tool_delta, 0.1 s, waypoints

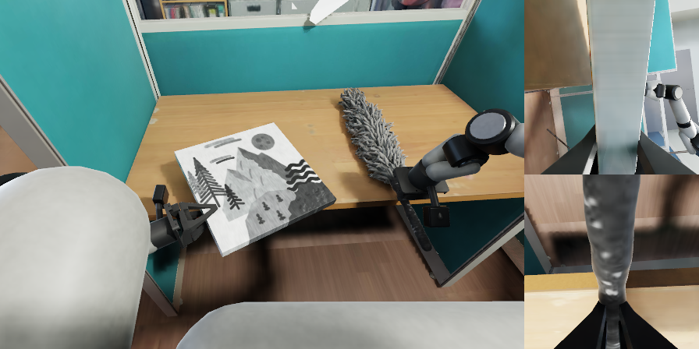R 347 504 408, 0 97 24, -100 0 -3, 8. L -113 475 344, 87 1 49, 8 -99 -12, 22. Base. Camera 534, 0 72 69, 100 0 0

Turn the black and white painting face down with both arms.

R496502509500500500539 L507532507502507522478 B500500500
